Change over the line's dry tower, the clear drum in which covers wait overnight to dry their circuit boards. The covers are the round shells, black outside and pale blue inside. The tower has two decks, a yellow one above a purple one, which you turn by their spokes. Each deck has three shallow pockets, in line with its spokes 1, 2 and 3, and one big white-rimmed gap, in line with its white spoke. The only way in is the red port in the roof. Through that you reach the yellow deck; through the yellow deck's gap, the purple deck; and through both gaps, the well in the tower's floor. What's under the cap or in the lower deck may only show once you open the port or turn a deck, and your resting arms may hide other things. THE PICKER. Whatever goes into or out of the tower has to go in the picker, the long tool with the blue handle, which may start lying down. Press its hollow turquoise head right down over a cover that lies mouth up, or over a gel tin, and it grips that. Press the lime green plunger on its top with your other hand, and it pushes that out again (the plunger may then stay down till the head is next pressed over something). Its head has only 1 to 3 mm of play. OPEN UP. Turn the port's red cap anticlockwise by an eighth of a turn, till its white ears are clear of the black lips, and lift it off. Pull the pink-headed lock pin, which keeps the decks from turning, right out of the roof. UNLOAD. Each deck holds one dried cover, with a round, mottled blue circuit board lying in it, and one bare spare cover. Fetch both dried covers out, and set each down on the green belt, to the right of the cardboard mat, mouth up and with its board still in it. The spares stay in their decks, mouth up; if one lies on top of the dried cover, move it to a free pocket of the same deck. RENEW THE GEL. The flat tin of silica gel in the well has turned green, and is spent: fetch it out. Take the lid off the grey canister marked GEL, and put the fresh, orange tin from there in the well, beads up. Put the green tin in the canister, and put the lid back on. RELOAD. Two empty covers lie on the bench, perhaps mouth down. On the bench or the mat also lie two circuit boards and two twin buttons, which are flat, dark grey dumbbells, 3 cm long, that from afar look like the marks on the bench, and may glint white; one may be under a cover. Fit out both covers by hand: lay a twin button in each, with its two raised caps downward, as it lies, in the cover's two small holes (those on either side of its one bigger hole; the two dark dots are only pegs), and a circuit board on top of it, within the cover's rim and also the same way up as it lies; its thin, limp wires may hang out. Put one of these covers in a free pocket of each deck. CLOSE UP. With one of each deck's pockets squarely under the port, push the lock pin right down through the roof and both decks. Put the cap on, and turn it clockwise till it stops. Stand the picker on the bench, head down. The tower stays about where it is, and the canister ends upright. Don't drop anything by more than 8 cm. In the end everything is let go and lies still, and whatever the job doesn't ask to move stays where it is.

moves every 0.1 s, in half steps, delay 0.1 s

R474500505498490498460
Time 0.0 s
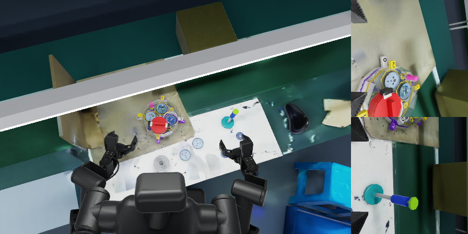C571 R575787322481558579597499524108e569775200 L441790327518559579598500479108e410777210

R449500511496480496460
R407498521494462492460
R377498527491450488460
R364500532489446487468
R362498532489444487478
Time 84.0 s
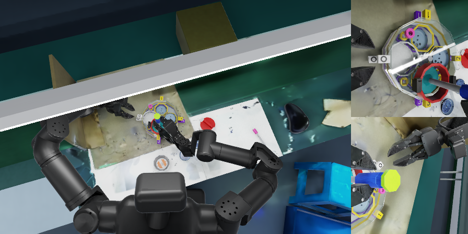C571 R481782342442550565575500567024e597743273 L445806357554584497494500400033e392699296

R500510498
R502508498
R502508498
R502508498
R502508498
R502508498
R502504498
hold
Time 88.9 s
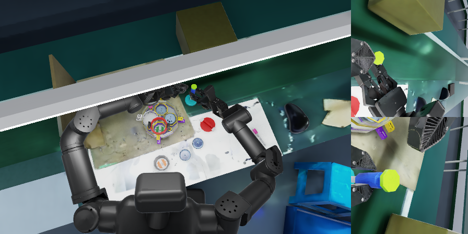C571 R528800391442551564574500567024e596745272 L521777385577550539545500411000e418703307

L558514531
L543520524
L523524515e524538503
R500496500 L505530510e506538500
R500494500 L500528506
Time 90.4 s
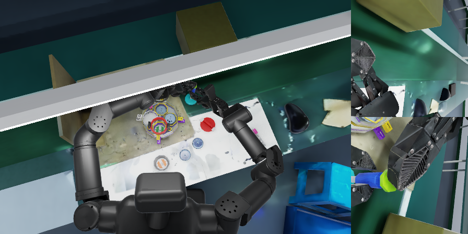C571 R528798391442551564574500567024e597744272 L531778390577551539545500411000e427710309

R502506498 L498498502
R502506498 L496498504
R500506498 L496496504
R500504498 L496496504
L498496504
hold
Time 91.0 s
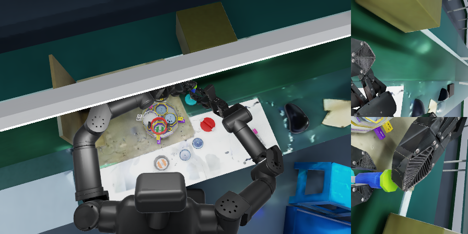C571 R528798391442551564574500567024e597744272 L531778390577550539545500411000e426710309

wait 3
L475492487
L453484475
R502476500 L442480473
R506452502502500500490 L448482473
R511442477504484500490 L471490484
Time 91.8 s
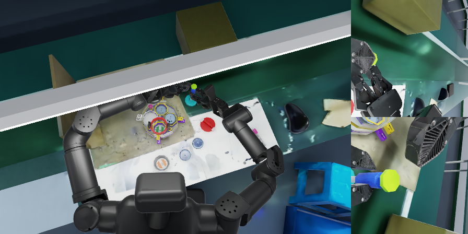C571 R528797390442552563574501567024e598743271 L522775386577550539545500411000e417707307

R511452445502468498490 L490498495
R515474407502450498490 L502502496
R510482381502436498490
R515496369500432496490
R511496369500430498490e511502481
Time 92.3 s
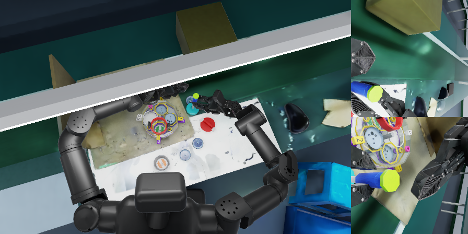C571 R529789371423551539545500589024e606736266 L520774385577550539545500411000e413705306

R511502375500432498490e500514492
R509512377500434500490
R505514406500448500490
R504516436498464500490
R500508470498484500490
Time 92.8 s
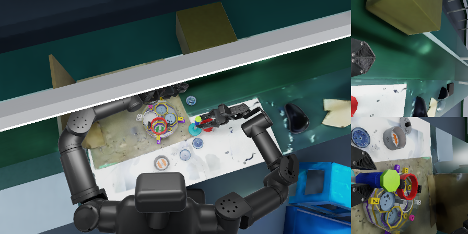C571 R531791337416553486483500599024e606738264 L520774385577550539545500411000e413705306

R500502494
hold
hold
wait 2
R509504475
R517510451
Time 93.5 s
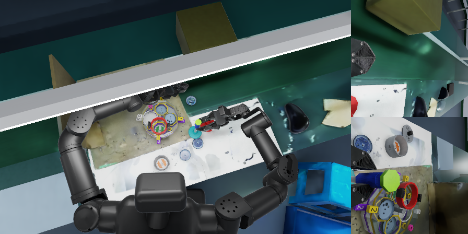C571 R531791334417552482479500598024e606738263 L520774385577550539545500411000e413705306

R524516431
R522518425
R515522449
R507526474
R500516492
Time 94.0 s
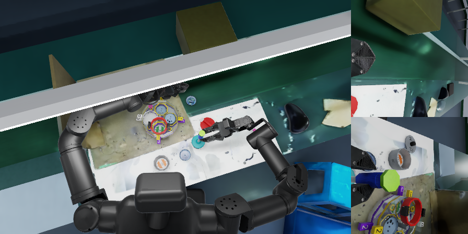C571 R536795321417553482479500598024e613734254 L520774385577550539545500411000e413705306

R500508496
hold
hold
R498506500
R498510500
R498512500
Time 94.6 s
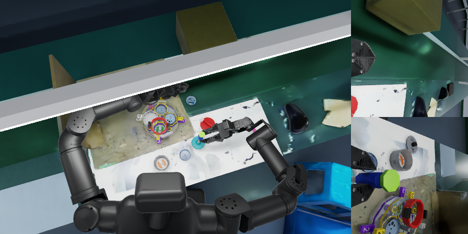C571 R536797321417553482479500598024e612735254 L520774385577550539545500411000e413705306

R498512500
R498516500
R500518498
R500514498
R500510498
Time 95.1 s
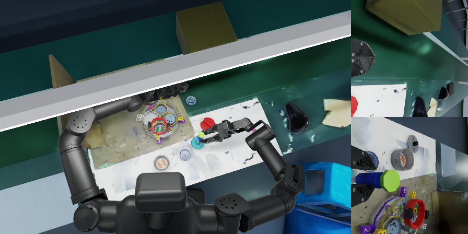C571 R536799321416552482479500598024e612737254 L520774385577550539545500411000e413705306

R502510498
R502510498
R502510498
R502510498
R502510498
hold
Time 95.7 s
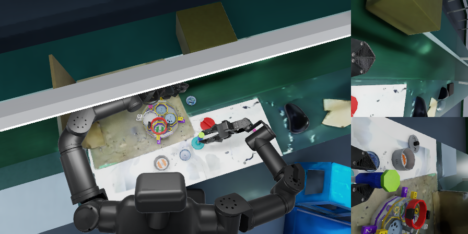C571 R536800321417552482479500598024e612737254 L520774385577550539545500411000e413705306

hold
R500478498 L485494485
R500454500502498500490 L470488472
R484424509 L441476451
R467408520 L426470432
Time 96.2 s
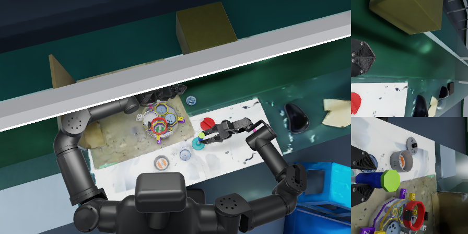C571 R535796320417553481479501598024e612735254 L516772380577550539545500411000e407704304

R439390525 L418466422
R424382530506498502490 L417466418
R414374533506496502490 L415464419
R412376531504498502490 L413464419
R400390534504498504490e463510562 L415462419
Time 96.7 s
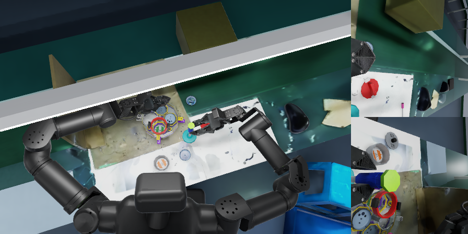C571 R519771326417553481479502598024e611730260 L494765360577551539545500411000e383698287

R392406534504496504490e450518573 L415462419
R376440533 L417462418
R370468539 L416462421
R382502537500500500490 L430470428
R396520534 L442478437
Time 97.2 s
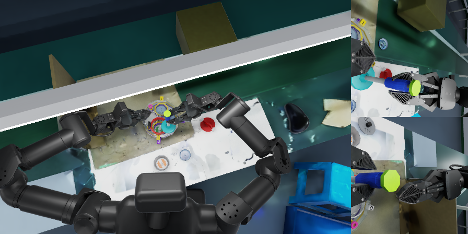C571 R491759335417552481479501598024e598734277 L473757340577551538545500411000e364702261

R437534521e447532527 L484498469
R474540509502500502490e474532503 L518512503
R496522504 L520516505
L504510502
R498492502
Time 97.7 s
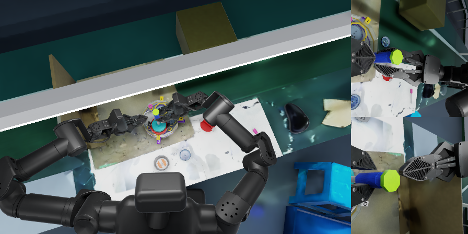C571 R480767339417553482480501598024e588740283 L471757334577550539545500411000e361707252

R498492502
R498490500
R498492500
R498494500
hold
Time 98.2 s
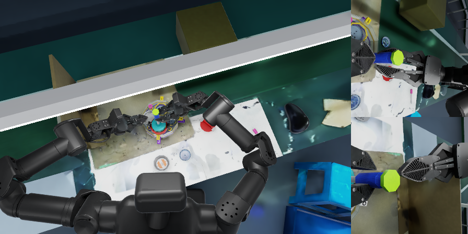C571 R480766340417552482479500598024e588740283 L471757335577550539545500411000e361707253

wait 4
R502514500
R502528500
R502540498
R500542496
R500540498
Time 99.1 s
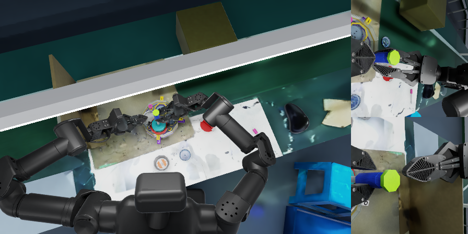C571 R480770340416552483479499598024e588741283 L471758335577550539545500411000e361707253

R502540498
R502540498
R500540498
R500536498 L516504507
R500532498 L535508516
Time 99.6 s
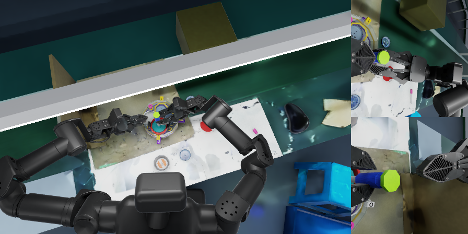C571 R480777340416552483479499598024e587744281 L471758335577550539545500411000e361707253

R500520498 L549514523
R500510498 L556518529500500500500
R502504500 L541524520
R502504500 L525530511
R502502500 L508532506
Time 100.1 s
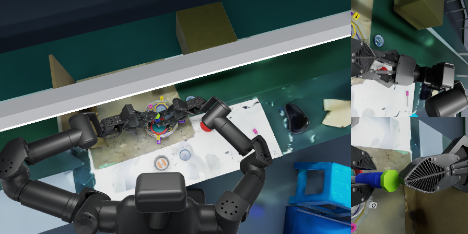C571 R480781340416552482479500598024e586745281 L482760340578549539545500411000e367700267

R500498498 L502534500
R500496498 L498522498
R500490498 L496516498
R500490500 L494512498
R498490500e498506496 L494512498
